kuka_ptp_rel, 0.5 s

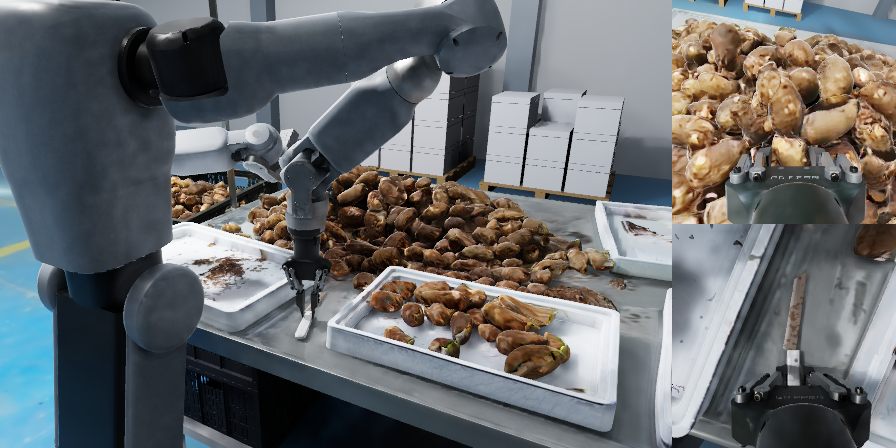R joints -142 -35 61 131 132 -23 46, 232 -234 16, 0 0 -100, 33 -95 0, 16. L joints 22 -72 34 -88 -90 19 -61, 635 -59 101, 74 -19 -64, -8 -98 20, 47. Camera -513 -703 530, 82 45 -35, 48 -88 0

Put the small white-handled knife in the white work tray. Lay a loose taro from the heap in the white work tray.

R: PTP_REL {A1 8.44, A2 2.18, A3 -1.35, A4 3.70, A5 5.08, A6 -3.72, A7 1.84}
R: GRIP(0.0)
L: PTP_REL {A1 2.22, A2 4.19, A3 -1.37, A4 -12.91, A5 -2.79, A6 0.37, A7 -8.63}
L: GRIP(3.4)
